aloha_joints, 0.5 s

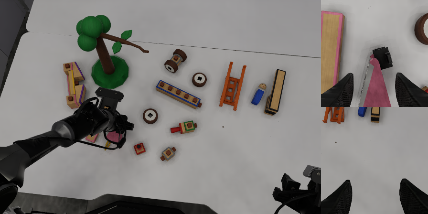R joints -5 43 -43 0 58 -1, 198 -323 261, 60 -4 -80, -9 -100 -1, 49. L joints -31 102 -56 12 33 -33, 326 155 77, 26 -5 -96, -9 -100 2, 44. Camera 108 -23 870, 34 5 -94, 15 -99 0
[-0.537, 1.772, -0.973, 0.216, 0.575, -0.577, 0.44, -0.093, 0.749, -0.742, 0.000, 1.014, -0.010, 0.49]

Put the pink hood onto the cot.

[-0.531, 1.789, -0.967, 0.225, 0.575, -0.581, 0.46, -0.093, 0.749, -0.742, 0.000, 1.014, -0.010, 0.50]
